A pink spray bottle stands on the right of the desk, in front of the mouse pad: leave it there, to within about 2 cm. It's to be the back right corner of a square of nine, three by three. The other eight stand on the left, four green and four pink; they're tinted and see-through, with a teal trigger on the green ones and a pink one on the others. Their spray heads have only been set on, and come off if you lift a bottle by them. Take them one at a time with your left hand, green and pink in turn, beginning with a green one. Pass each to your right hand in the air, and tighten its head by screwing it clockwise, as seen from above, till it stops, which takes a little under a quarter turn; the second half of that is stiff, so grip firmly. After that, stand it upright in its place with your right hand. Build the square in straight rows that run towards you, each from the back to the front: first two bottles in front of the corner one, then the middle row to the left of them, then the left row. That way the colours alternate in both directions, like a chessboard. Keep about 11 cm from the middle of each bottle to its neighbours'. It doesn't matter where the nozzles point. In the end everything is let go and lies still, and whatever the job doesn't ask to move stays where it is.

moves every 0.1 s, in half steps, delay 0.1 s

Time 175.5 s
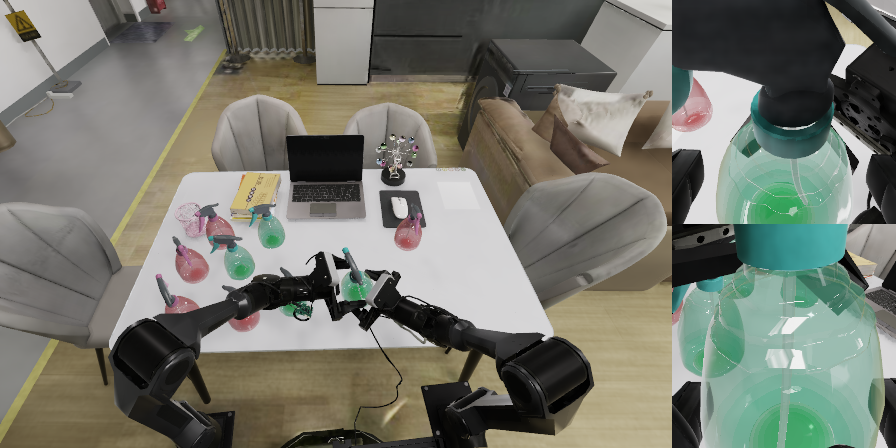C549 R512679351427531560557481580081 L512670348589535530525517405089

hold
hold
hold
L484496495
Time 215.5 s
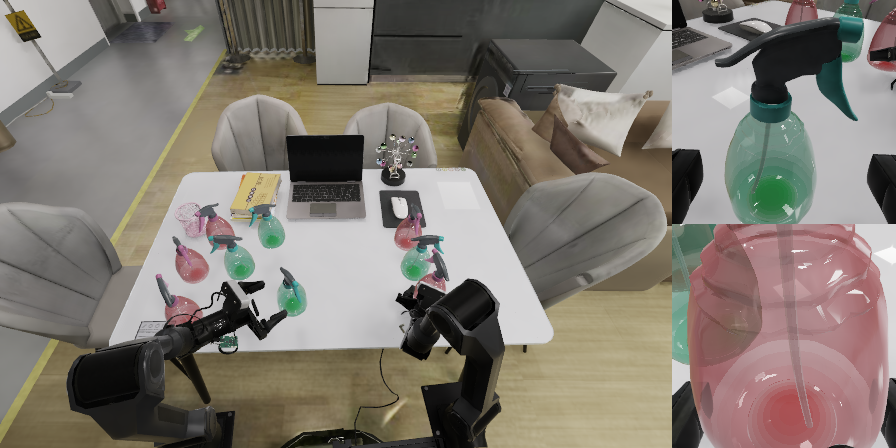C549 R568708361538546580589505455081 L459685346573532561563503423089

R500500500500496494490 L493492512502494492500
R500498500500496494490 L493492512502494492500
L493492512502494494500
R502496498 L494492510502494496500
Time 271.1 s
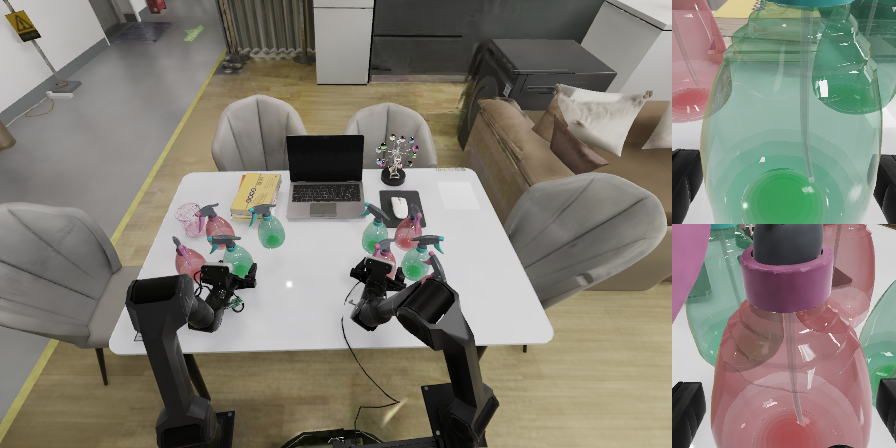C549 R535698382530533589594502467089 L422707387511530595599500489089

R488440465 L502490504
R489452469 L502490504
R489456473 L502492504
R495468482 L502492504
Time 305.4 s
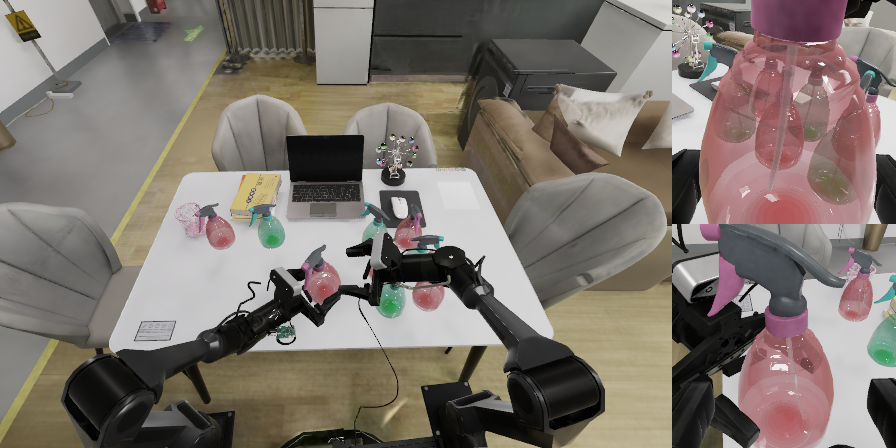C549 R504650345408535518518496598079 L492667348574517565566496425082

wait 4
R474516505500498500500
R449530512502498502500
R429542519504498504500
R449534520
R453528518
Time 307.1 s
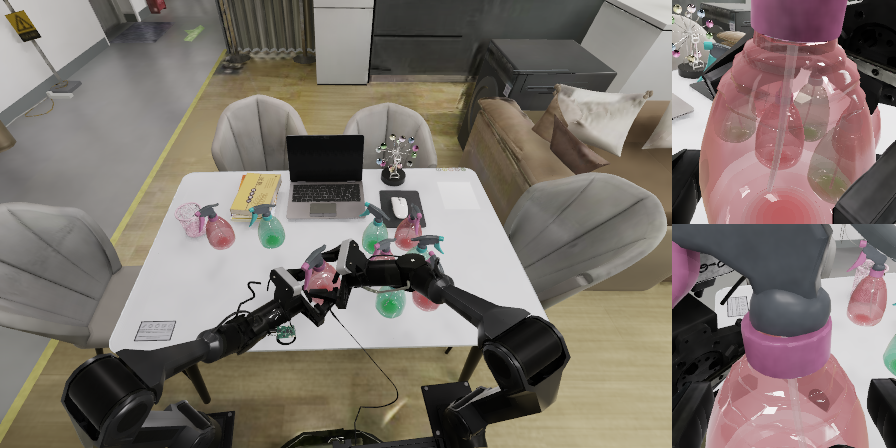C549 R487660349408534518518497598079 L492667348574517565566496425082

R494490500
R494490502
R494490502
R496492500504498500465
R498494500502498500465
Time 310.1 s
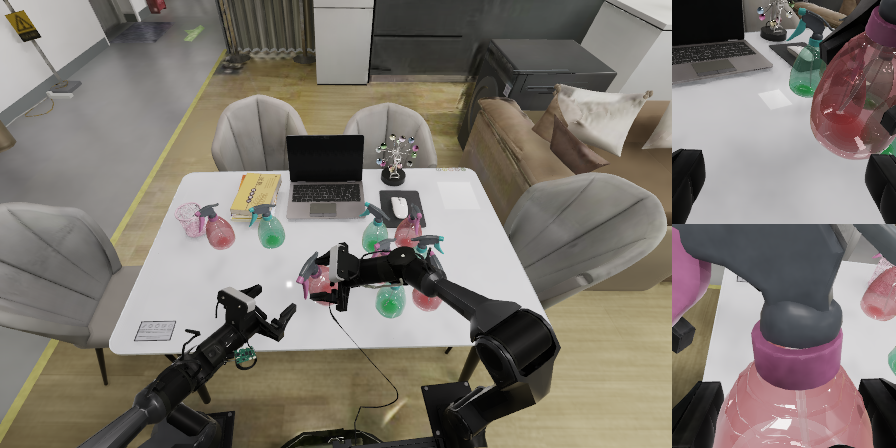C549 R486665348412547510502482598069 L462667338548533581588490453083

R494538498507486480490 L451472518460460490493
R494540498507486478490 L459466510457464488490
R496540496505486478490 L468464503453470488493
R496542492505486478490 L484468493451480488489
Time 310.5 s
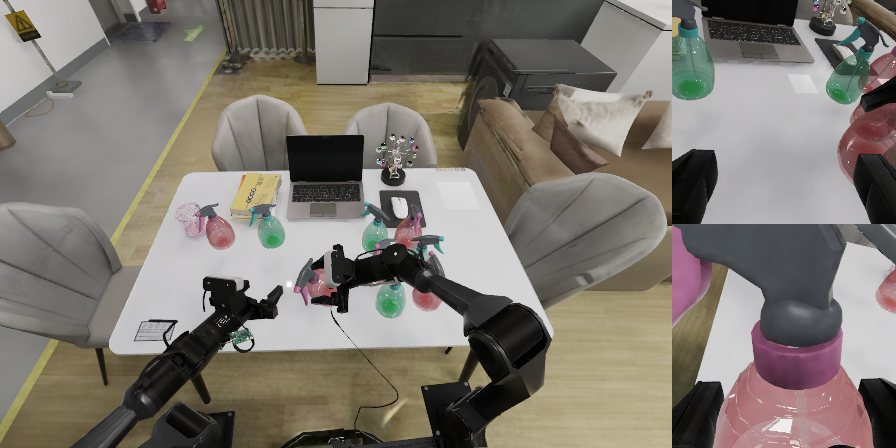C549 R485670348417555506491476597069 L456659341534546582593475475070

R496542492505484478490 L495474486449484488492
R496542492507484478490 L517492481446496492489
R496542494507484478490 L533506477446504494493
R496540494505486480490 L547522474448512496489
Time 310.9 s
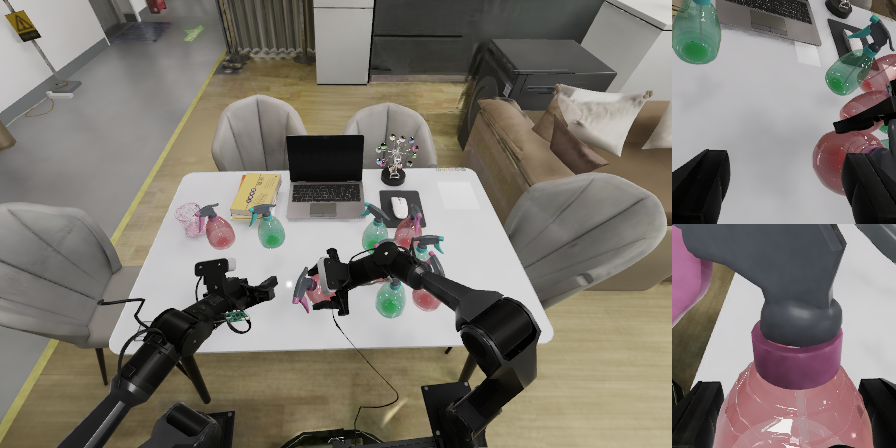C549 R485676346423564500479474594069 L458652338535561571592463486056

R498536496505490482490 L553528472452516498492
R498530498503492486490 L547530474460516500500
R500524500503494488490 L543528476466514502500
R498520500502496490490 L537526478472512503500
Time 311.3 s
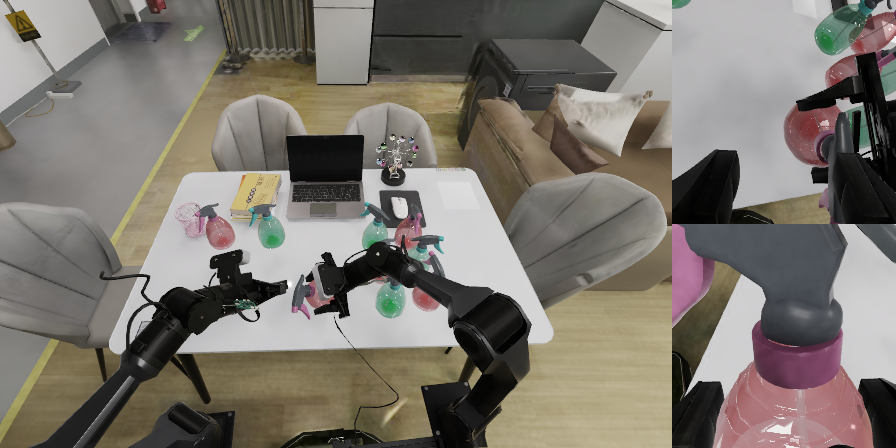C549 R484680345428569497470474592069 L465654336541572556590459487049

R500516500502498492490 L531522477476510503500
R498514500502498494490 L525522479478508501500
R500514502502500494490 L521520481478508501500
R498514502502500494490 L519520481478508501500
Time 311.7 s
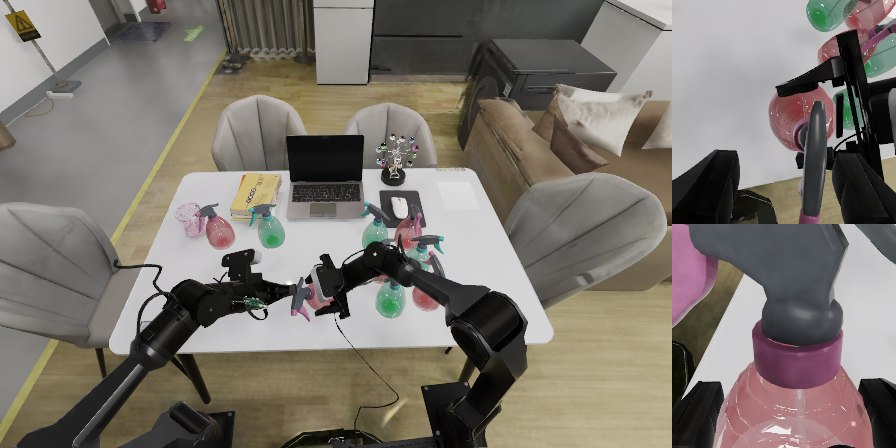C549 R484681345430571495467474591069 L469655335543575550589458486049

R498514502502500494490 L519518479478508501500
R498514502502500494490 L519518479480508503500
R500512504 L515518481482506503500
R500510504 L509518482484506503500
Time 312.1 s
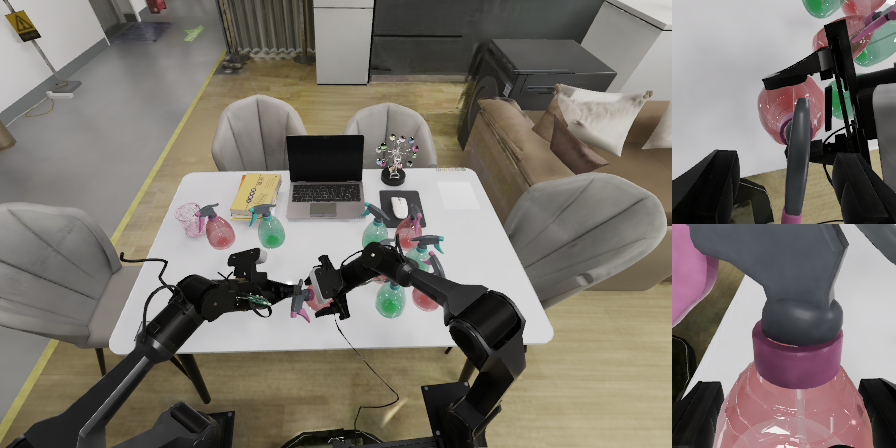C549 R484682344431572495466474590069 L472656334545577545589457485049

R500508504 L505516484486504503500
R500508504 L503514484488504503500
R500508504 L503514484488502503500
R500506504 L503514484488502503500
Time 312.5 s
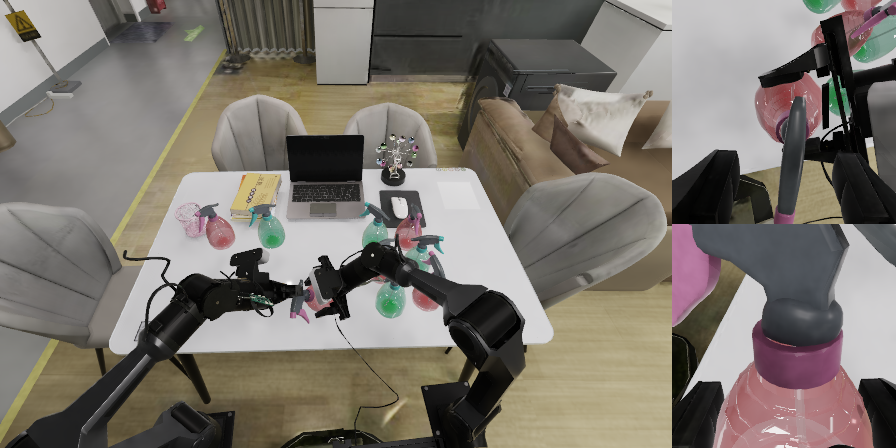C549 R484682344432573495465474590069 L472656333545578544589457485049

R500504506 L503512488490502502500
R500502506 L500508492492500500500
R500502504 L500504496
hold
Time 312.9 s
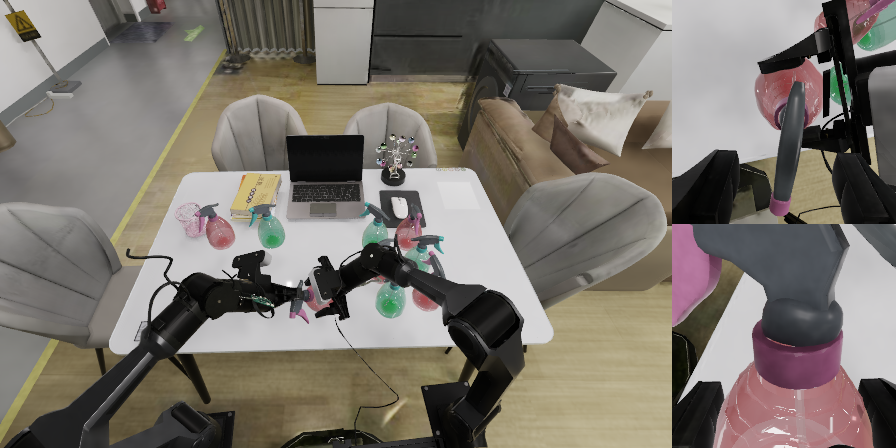C549 R484683345432573496466474590069 L473657332545580540589457486049

hold
hold
hold
L506506508504508500489
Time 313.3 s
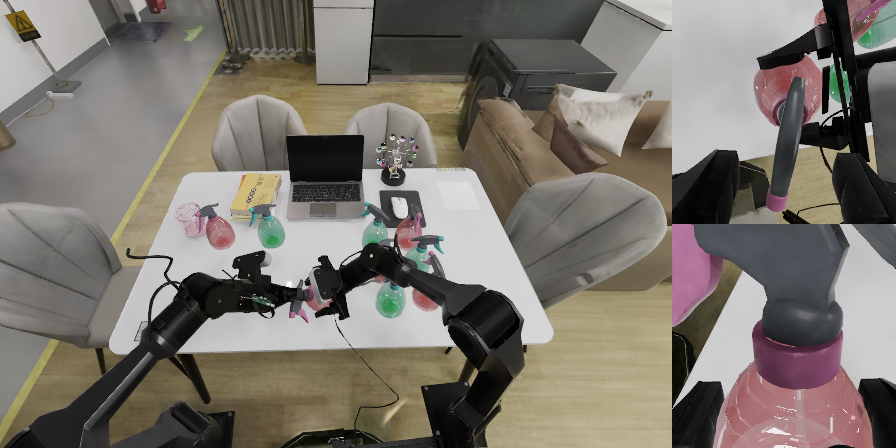C549 R484683345432573496466474590069 L473657332545580540589456486049

L511512517506518498489
L517522521510520500494
L519526519510516502500
L515528515508510504500
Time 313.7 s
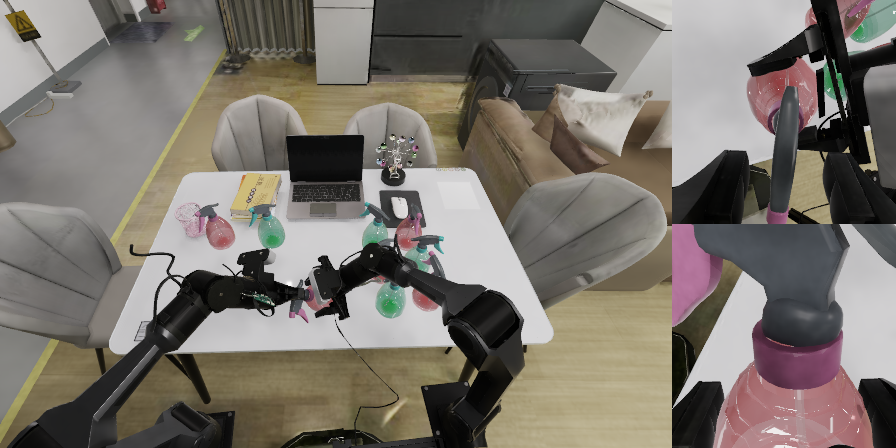C549 R484683345432573496466474590069 L475660335548579538587457477039

L514524511506506502500
L512522507504506502500
L512520505504506502500
L512518505504506502500
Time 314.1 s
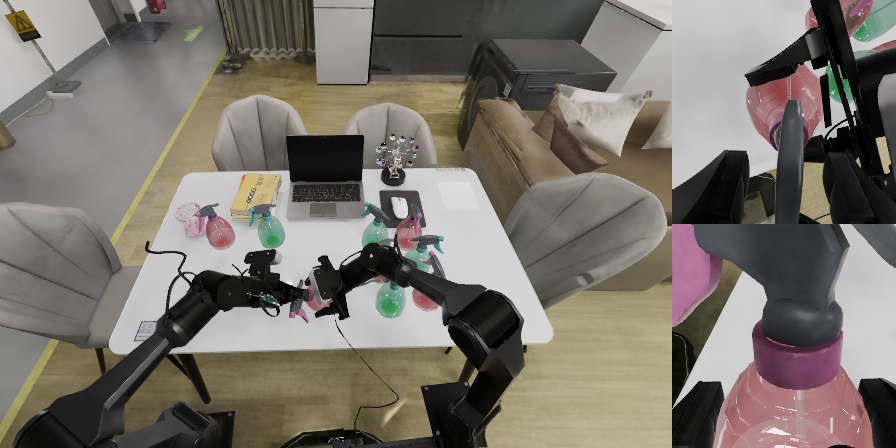C549 R484683345432573496466474590068 L476663336548579538588459474039

L510516502504504500500
L510514502
L510514502
L508510500502502500461
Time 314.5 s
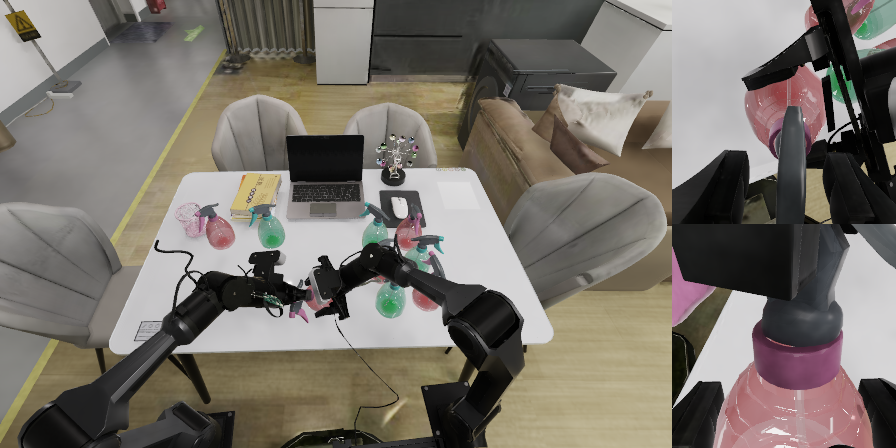C549 R484683345432573496466474590068 L477665337548579539587460473039

L504508498502502500461
L502504496502502500476
L502504496502502500487
L502504496500502500487
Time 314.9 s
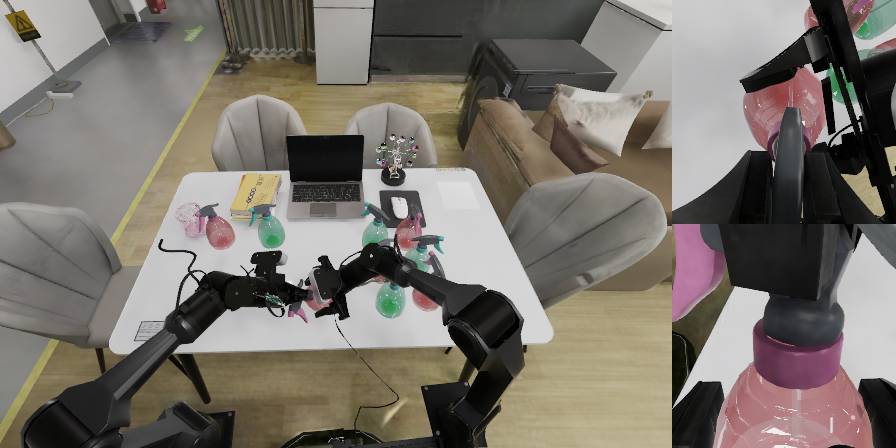C549 R484683345432573496466474590068 L478665338548579538587460472014

L502504496500502500487
L502504496514520511490
L502504496525540519490
L500502496542566534490
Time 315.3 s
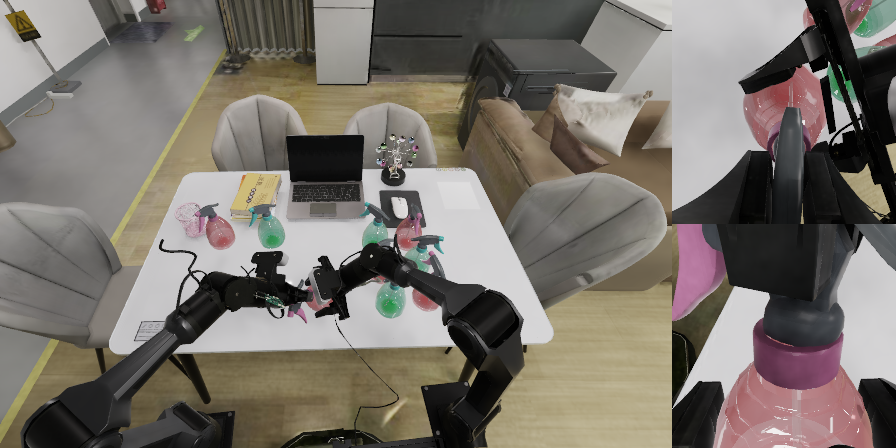C549 R484683345432574496466474590068 L478666338548579539586465463014

L500500496556586545490
R498496500 L500500496562596551490
R498496500 L500500496564598553490
R498494500 L500498494560592549490
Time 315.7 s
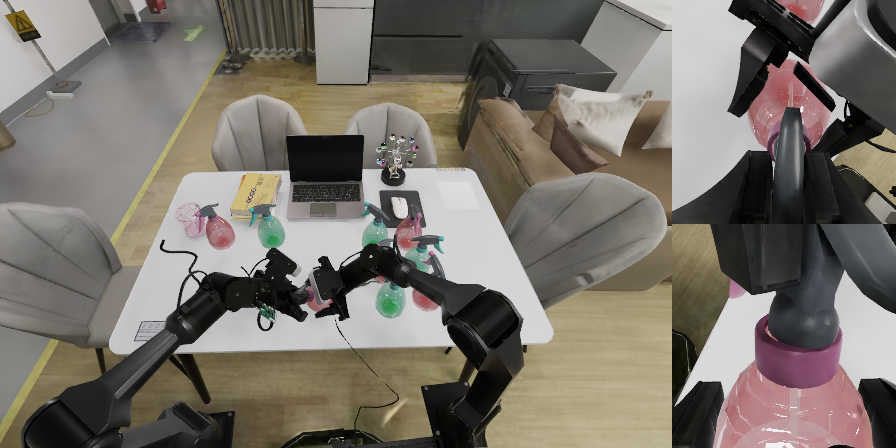C549 R484684345433574496466475591068 L478666338548578539560503420014

R500494500 L500498494556586545490
R500496500 L500500494546572538490
R500496498 L500500494539560532490
R500496496 L500500494525540521490
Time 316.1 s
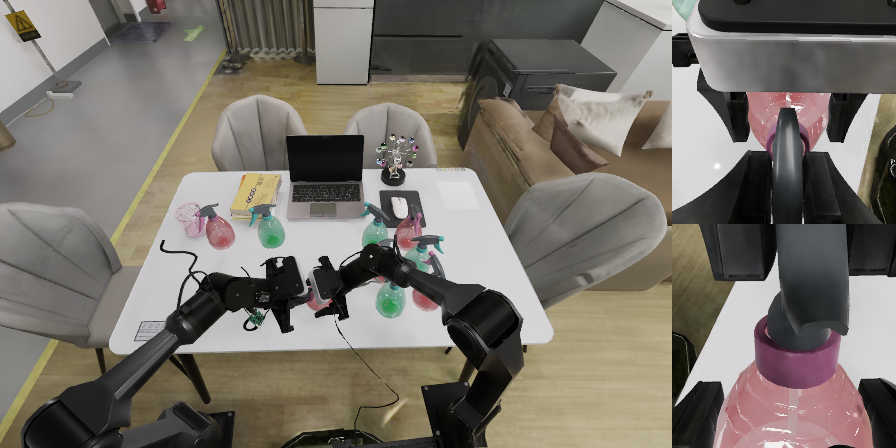C549 R484683346432573497468474591068 L478665339549578540525532408014

R500498494 L500500492517530517490
R500500492 L500502490511524515490
R500500492 L500502490511522513490
R500500492 L498502490509522512490
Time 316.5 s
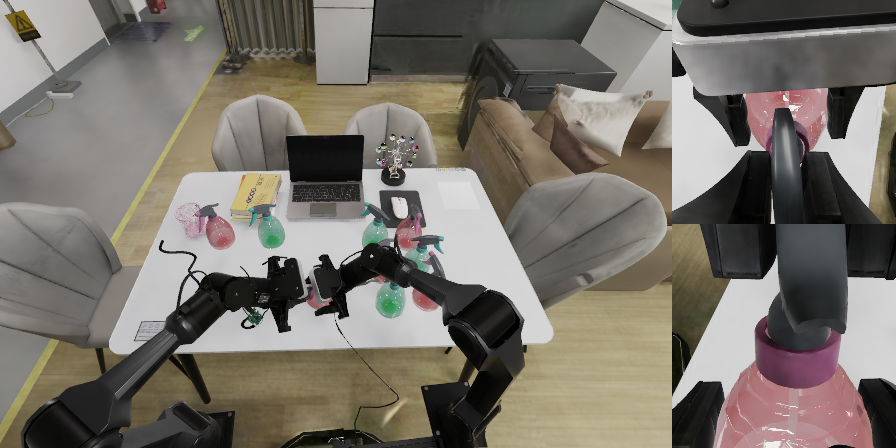C549 R484683346432573498468473591068 L478665339549577540520535409014

R500500492 L498502490509522512490
R500500494 L498502490509520512490
R500502496 L498502492508516510490
L498502492506512508490
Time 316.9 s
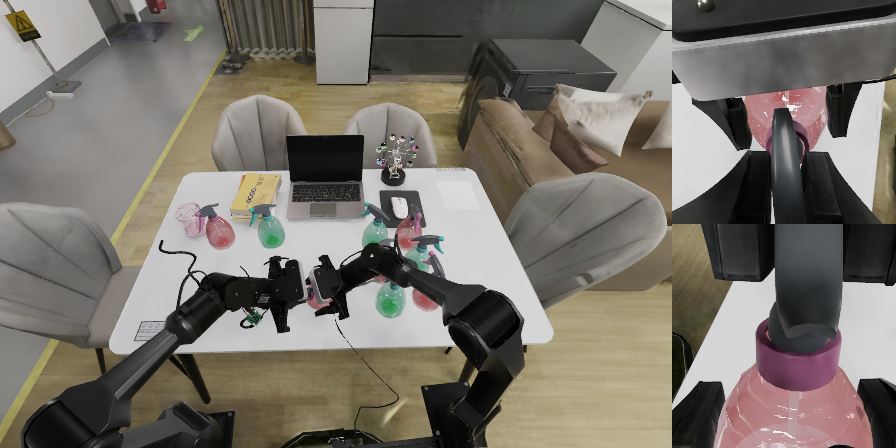C549 R484683345432573497467474591067 L478665339550577540515538409014

L498502494504508506490
L498502494502506504490
L498502496
L498502496
